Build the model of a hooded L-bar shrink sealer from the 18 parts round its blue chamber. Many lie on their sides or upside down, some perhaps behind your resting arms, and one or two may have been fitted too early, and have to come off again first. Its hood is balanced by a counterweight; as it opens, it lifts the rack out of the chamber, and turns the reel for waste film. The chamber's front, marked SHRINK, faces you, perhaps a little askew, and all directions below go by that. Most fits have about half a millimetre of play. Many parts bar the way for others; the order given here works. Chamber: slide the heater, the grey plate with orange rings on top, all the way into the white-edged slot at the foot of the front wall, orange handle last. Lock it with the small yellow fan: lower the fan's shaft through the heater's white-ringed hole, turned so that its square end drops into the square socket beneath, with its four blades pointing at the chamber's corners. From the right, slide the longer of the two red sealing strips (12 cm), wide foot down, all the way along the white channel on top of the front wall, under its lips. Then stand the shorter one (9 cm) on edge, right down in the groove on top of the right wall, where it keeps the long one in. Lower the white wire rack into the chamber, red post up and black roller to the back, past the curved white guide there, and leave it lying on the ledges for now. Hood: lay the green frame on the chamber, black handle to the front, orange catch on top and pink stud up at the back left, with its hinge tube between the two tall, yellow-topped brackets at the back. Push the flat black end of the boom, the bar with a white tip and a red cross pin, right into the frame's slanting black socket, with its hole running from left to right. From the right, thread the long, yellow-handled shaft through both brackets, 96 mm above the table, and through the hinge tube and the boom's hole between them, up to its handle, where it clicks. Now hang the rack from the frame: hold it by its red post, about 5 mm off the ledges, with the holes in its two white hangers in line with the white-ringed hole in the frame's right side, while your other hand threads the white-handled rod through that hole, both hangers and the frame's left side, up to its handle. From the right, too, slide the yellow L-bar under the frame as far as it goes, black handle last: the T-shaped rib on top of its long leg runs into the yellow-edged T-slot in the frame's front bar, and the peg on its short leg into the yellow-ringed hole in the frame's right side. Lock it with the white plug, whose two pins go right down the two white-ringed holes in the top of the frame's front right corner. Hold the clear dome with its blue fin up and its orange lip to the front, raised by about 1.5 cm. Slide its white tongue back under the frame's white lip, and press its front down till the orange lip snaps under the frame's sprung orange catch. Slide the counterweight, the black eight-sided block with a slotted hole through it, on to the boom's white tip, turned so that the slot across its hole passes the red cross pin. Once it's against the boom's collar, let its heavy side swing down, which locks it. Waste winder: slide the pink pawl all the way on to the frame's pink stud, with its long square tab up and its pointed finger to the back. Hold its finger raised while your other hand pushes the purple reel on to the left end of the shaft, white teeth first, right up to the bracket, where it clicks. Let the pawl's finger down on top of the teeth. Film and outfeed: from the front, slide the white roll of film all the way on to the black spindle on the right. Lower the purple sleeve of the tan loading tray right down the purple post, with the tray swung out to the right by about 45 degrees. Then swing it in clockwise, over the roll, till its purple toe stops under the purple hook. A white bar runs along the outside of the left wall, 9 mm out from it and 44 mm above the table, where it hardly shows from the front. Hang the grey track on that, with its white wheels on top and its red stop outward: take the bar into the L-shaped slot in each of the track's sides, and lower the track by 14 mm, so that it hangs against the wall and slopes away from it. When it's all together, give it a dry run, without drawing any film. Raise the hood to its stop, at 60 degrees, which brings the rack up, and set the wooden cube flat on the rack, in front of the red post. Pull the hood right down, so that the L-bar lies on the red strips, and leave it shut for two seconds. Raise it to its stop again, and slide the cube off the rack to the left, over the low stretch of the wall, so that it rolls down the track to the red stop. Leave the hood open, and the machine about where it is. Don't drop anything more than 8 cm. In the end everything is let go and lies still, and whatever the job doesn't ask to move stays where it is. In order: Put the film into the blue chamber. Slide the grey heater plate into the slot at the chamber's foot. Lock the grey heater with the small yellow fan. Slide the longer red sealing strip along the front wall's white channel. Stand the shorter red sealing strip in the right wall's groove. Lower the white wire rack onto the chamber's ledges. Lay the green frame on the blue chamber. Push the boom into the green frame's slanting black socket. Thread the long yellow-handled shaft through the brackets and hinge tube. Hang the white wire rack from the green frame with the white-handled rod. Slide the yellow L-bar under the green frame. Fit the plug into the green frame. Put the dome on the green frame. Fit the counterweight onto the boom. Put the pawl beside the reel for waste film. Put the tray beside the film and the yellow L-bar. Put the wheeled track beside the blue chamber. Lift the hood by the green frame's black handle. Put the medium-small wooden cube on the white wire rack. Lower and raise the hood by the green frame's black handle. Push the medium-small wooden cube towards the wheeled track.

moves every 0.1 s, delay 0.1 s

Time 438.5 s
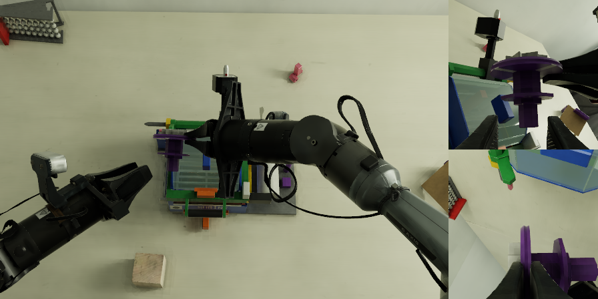C565 R494659327427561532494540409006 L477660316573522565556427461033

R501501502 L507510491493505496500
L507509491494505496500
L505508493496504497500
L503507495497502499500
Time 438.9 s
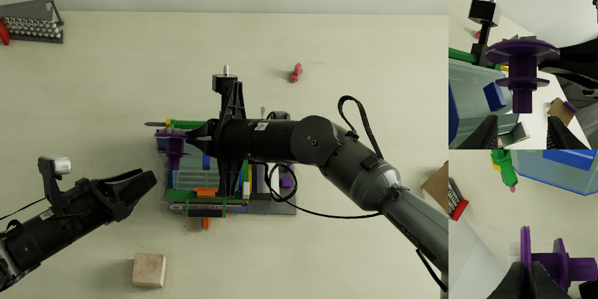C565 R494659327428561532493540409006 L478662314576522561551423463033

L501505496
L501505496
L501505496
L501505496
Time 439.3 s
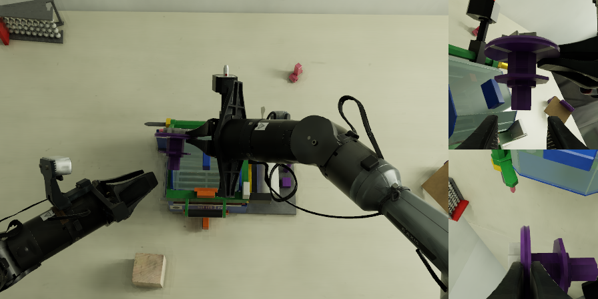C565 R494659327428561532493540409006 L478662314576522561551422464033

L500505497
L500504498
L500502499
hold
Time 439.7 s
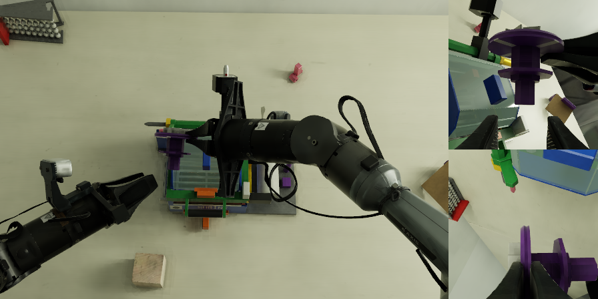C565 R494659327428561532493540409006 L478663313576523560551422464033

hold
hold
hold
L505501504
L511501507
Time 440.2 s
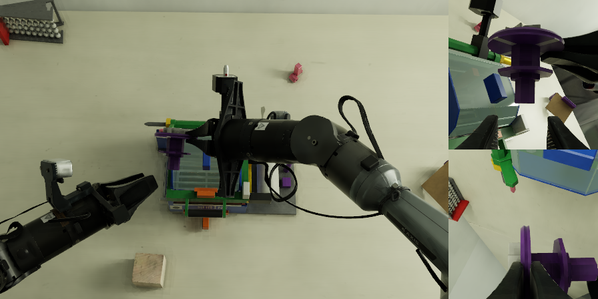C565 R494659327428561532493540409006 L479664313577523560551422465033

L515502512501500500500
L516500516
L514499515
L510497512
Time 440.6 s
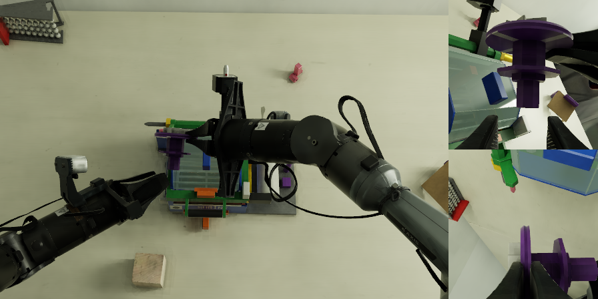C565 R494659327428561532493540409006 L484666316577524559552422465033

L508497510
L508497509
L508498509
L507498508
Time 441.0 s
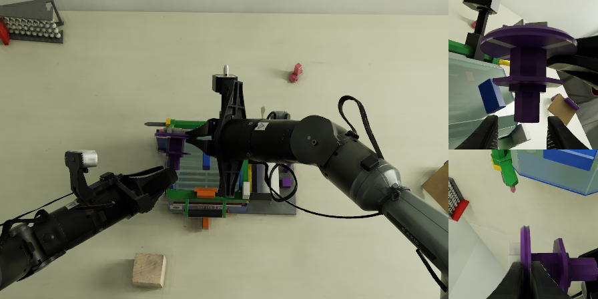C565 R494659327428561532493540409006 L486666318577524559552422465033

L507498508
L507497508
L506496507
L504496506502500499491
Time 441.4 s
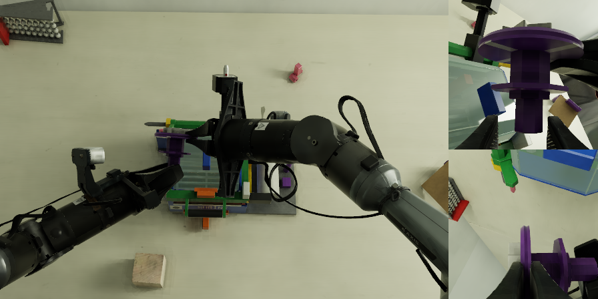C565 R494659327428561532493540409006 L488667320577524559552422465033

L503496504502500499491
L502496504
L502495503
L502495503
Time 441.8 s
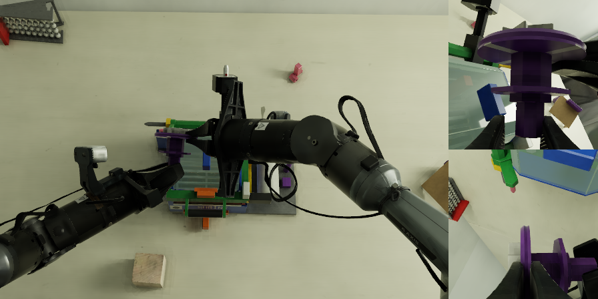C565 R494659327428561532493540409006 L488667320577524559552422465025

L501495502
L501496501501500499490
L501497501501500499490
L501498500501500499495
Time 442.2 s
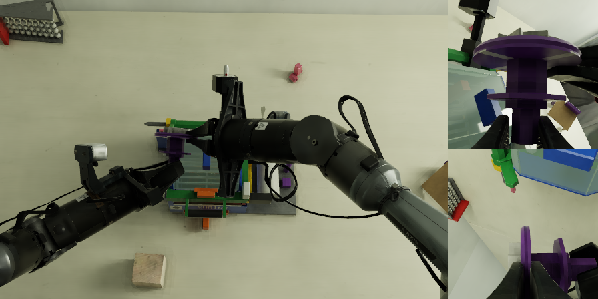C565 R495659327428561532493540409006 L489666321577523560551422464017

hold
hold
hold
L499500500500500500483
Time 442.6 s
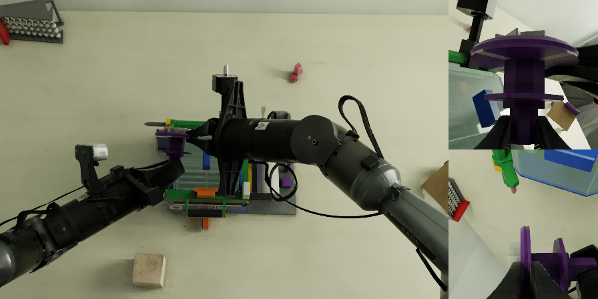C565 R495659327428561532493540409006 L489666321577523560551422463017

L499500500500500500483
L499500500500500500484
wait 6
R500500499500500500516
R500500499500500500516
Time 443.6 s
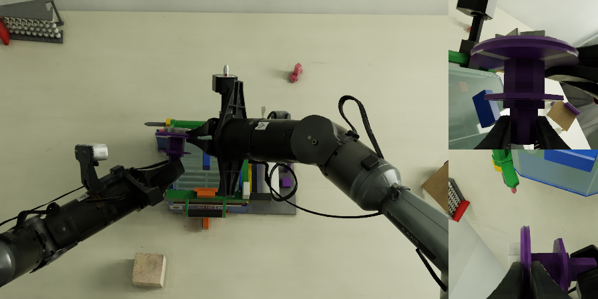C565 R495659327428561532493540409014 L489666321577522560551422463017

R500500500500500500512
hold
hold
hold
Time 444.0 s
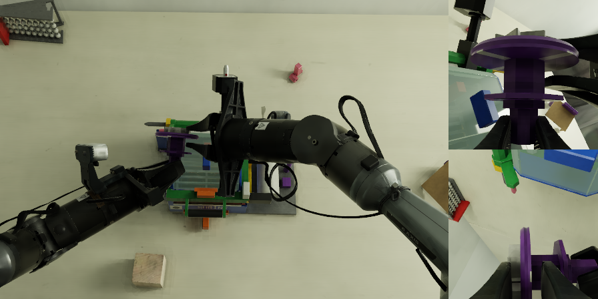C565 R495659327428561532493540409021 L489666321577522560551422463017

hold
R509493496
R518486492
R525480488
R530478487
R522488490
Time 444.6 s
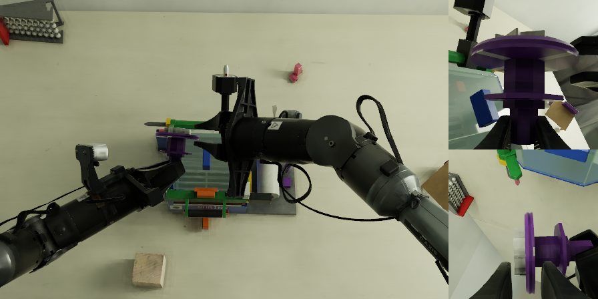C565 R501652324427559533492540409021 L489666320577522559551422463017

R513496494
R506502497
R504504498
R504503498
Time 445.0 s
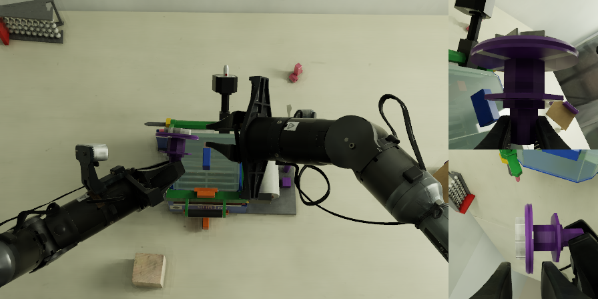C565 R502651324427560533492540409021 L489666320577522559551422463017

R504503498
R504502499
R502501499
hold
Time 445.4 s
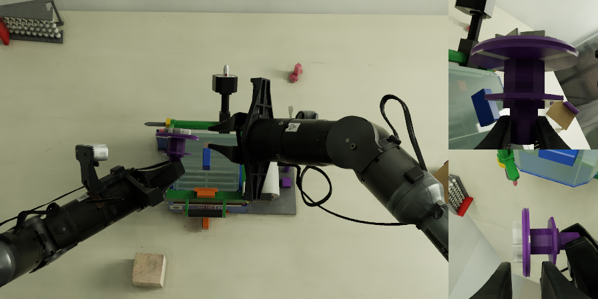C565 R503652323427561532493540409021 L489666320577522559551422463017

hold
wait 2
R503504512499503500500 L499500503503501503490
R506508524497506501500 L497501505505501506490
R510512535496509501500 L495502508508502509490
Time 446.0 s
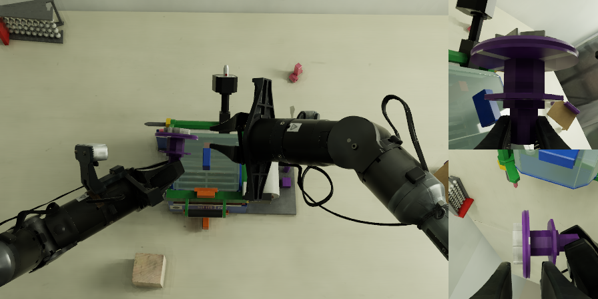C565 R505652325428561533491539408021 L488666321577523560553424462017

R512515542495511502500 L496501510511503510490
R512514544496512502500 L496501511512504511490
R509510534497510502500 L498500508509503509490
R511510535498510502500 L498500508509503509490
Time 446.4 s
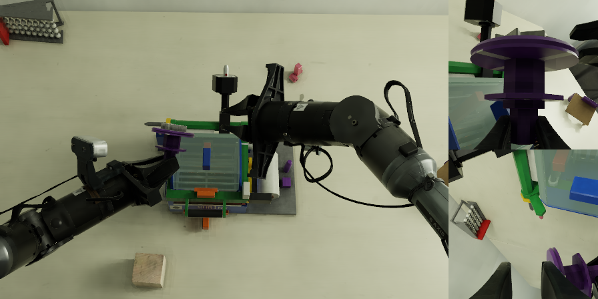C565 R509658336432563537481534408021 L486667324576525560559434453017

R513511538497511503500 L497501509510503509490
R517514543497513503500 L495501511511504511490
R513511535498511502500 L496500509509503508490
R515512534498511502500 L496500509509503508490
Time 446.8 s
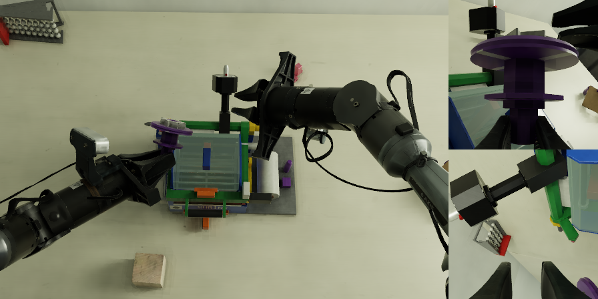C565 R514663347436564542470529409021 L484668326575527560564447445017

R517513535497511503500 L495501509509503509490
R521516539497513503500 L495501511510504511490
R517512532498511502500 L496501509508503509490
R518513531498511502506 L495502509508503509490
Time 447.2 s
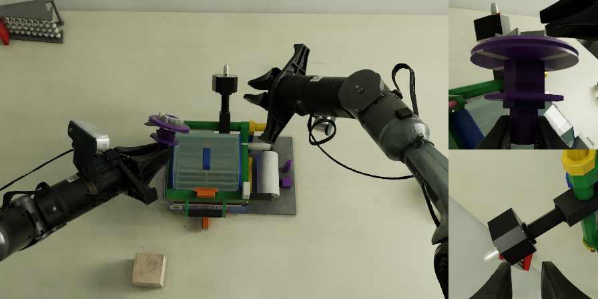C565 R520668356440565546460525412022 L483668329574529561567458438017

R521515533498511503506 L494502509509503510490
R526518537497513503500 L493502511510504511490
R520514530498510502500 L495502509508503509490
R521515528498510502500 L494502509508503509490
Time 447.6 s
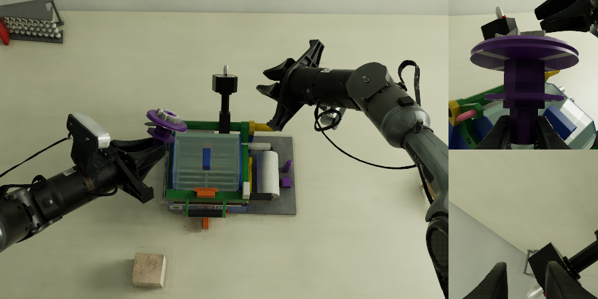C565 R527673363443566549452522415026 L481669331573530561568470433017

R524516529498511502500 L493503509509503510490
R529520532498513502500 L491503511510503511490
R523515527498511502500 L493502509508503509490
R524516526498511502505 L493502509507503509490
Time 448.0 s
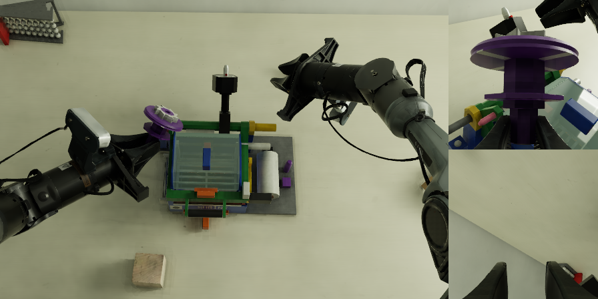C565 R535679370448567552443518420026 L478670333572532562568483429017

R526517526498511503505 L492503509508503510490
R531521528498512502500 L490504510509504512490
R525517524499510502500 L492503509507503509490
R526517522499510502500 L491503509507503509490
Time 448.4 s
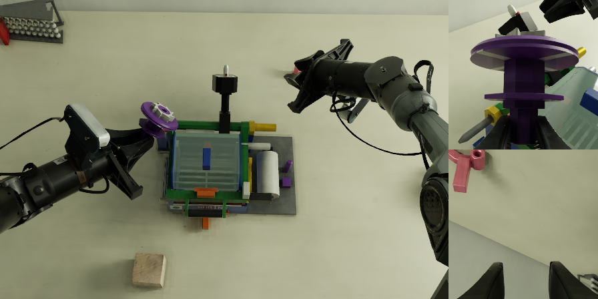C565 R543685376452568555435514425031 L475671336571535562567497426017

R528519522498511502500 L490503509508503510490
R533522524498512502500 L488503511509504512490
R527518520498510502500 L491503509507503509490
R517510514500507501500 L488504510508504512490
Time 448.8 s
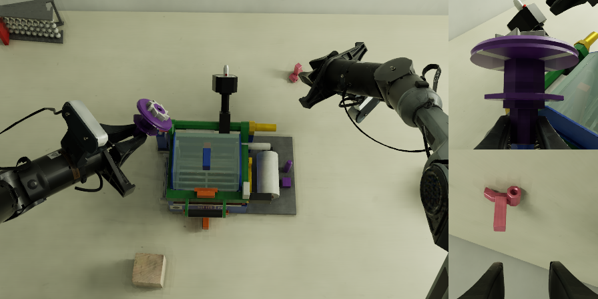C565 R552692381457570557427511432031 L472672338569537562563512423017

R507503509500504501500 L484506512510505515490
R502500507 L480507514513506519490
R501500507 L477508515513506520490
R502502506 L476508514513507520490
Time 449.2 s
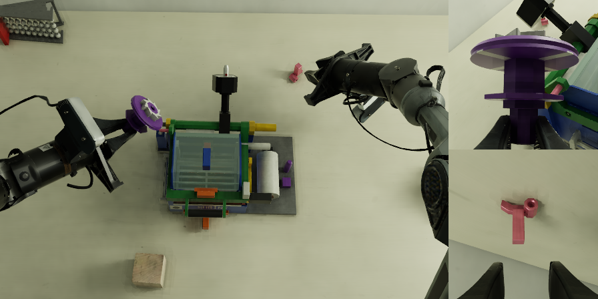C565 R553691382457569558426510433031 L466674342566541563555531422017

R501502505 L475508514512507520490
R501502504 L474508513512507521490
R501501503 L473509512512507521490
R501500502 L472509512512507521490
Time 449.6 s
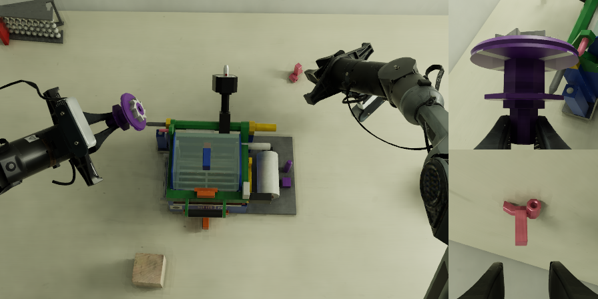C565 R553692383458569559426510434031 L457677346561547564537555425017

L471509511511508521490
L472509510510507520490
L474508509508506518490
L478507508506505515490
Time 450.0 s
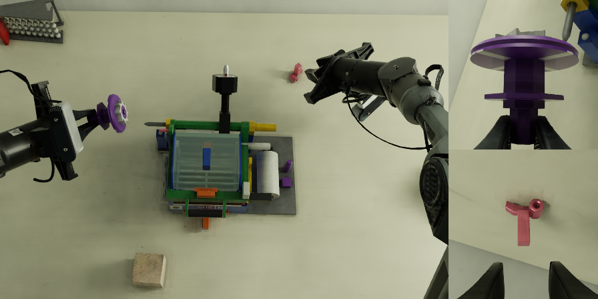C565 R553692383458569559426511434031 L449679348556552565518569430017

L486504506504503509490
L489503505503503507490
L490503504503503507490
L489503504503502507490
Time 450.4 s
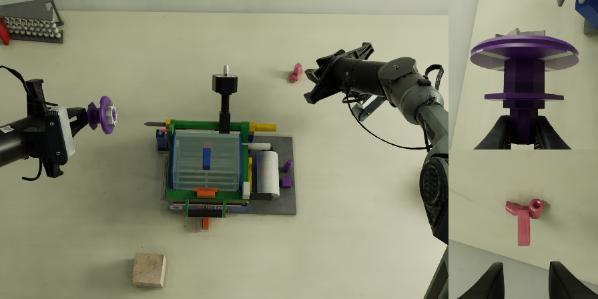C565 R553692383458569559426511434031 L445680349554554565510573432017

L489503504502502506490
L489503505502502506490
L489503505502502506490
L490503504502501506490
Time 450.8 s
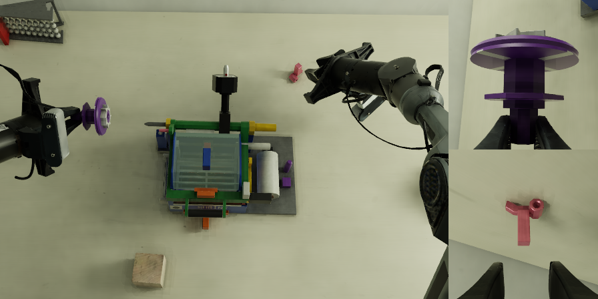C565 R553692383458569559425510434031 L442681350552555565502575434017

L493502503501500504490
L495501503
L497500503
L498500503
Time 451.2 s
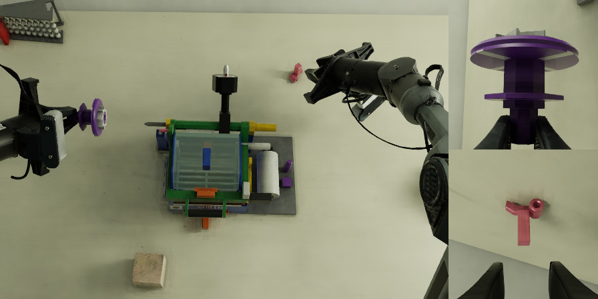C565 R553692383458569559425510434031 L441682350551556565499576435017

L498500503
L498500503
L498500503
hold
hold
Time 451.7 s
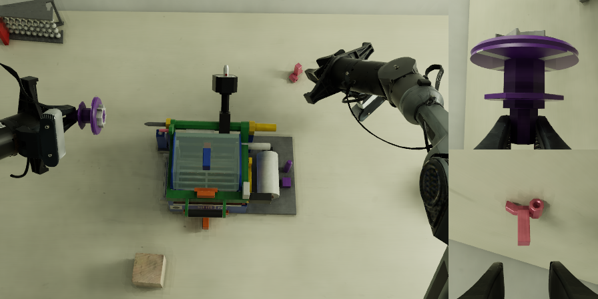C565 R553692383458569559425510434031 L441682351551556565499576435017

hold
hold
R495505505
R491511509
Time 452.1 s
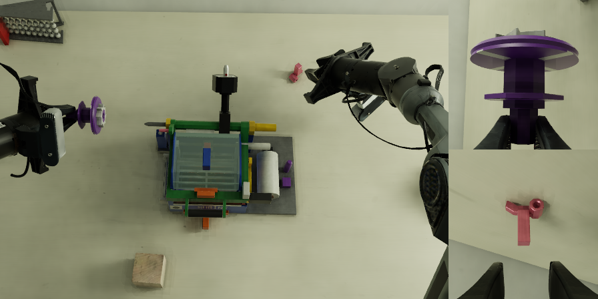C565 R553693384458569559425511434031 L441682351551556565500576435017

R487517514
R484521517
R483519515
R484516513
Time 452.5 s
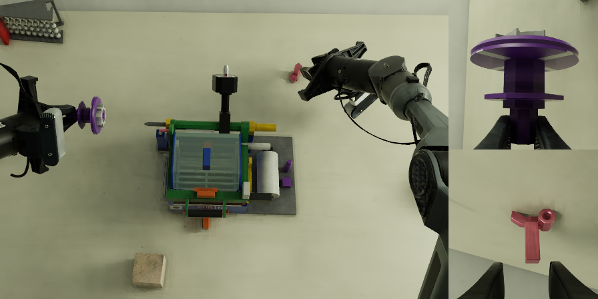C565 R551699389459569559425511435031 L441682351551556565500576435017

R487512510
R489509508
R492505504500500499488
R494502501500500499488
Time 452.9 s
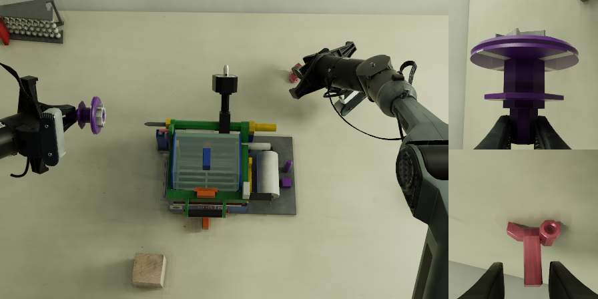C565 R549703392459569559424510436026 L441682351551556565500576435017

R495500500500499499493
R495499500
R495500499
R496500498
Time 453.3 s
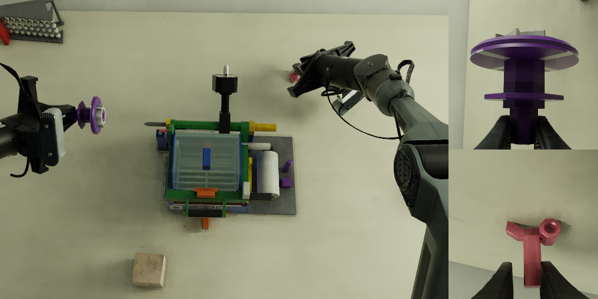C565 R548702393459569560424510436019 L441682351551556565500576435017

R496500498500498499490
R497500499500499500490
R498500499
hold
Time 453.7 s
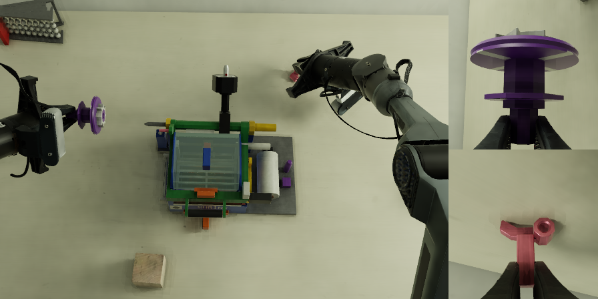C565 R548703393459569559424511435011 L441682351551556565500576435017

hold
hold
R499500499500500500489
R499500499500500500489
R500501499500500500490
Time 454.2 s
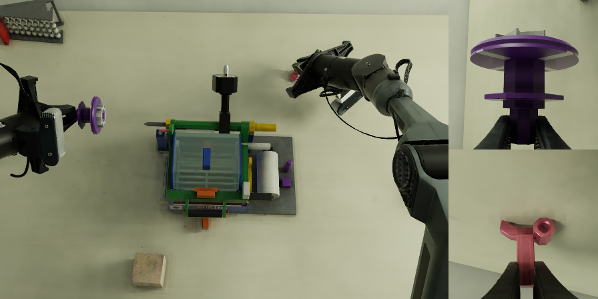C565 R547703393459569559425511435011 L441682351551556565500576435017

hold
hold
R500491499
R500481499
